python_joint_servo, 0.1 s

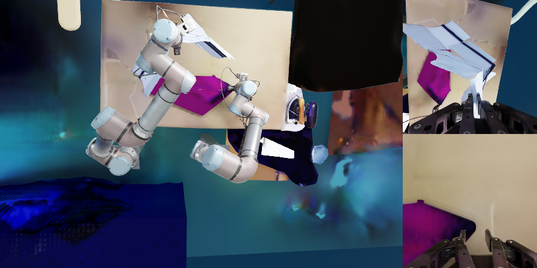R joints 62 -81 125 -134 -90 158, 457 -399 313, 0 1 -100, -10 -100 -1, 42. L joints 54 -54 22 -68 -95 50, 655 -26 737, 9 -18 -98, 99 10 7, 9. Camera 419 1 1956, -15 -11 -98, 2 -99 11
right.servo_j([1.076, -1.421, 2.182, -2.337, -1.566, 2.759])
right.gripper.move(0.042)
left.servo_j([0.949, -0.946, 0.392, -1.190, -1.660, 0.866])
left.gripper.move(0.009)

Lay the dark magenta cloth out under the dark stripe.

right.servo_j([1.029, -1.411, 2.145, -2.266, -1.545, 2.613])
left.gripper.move(0.000)
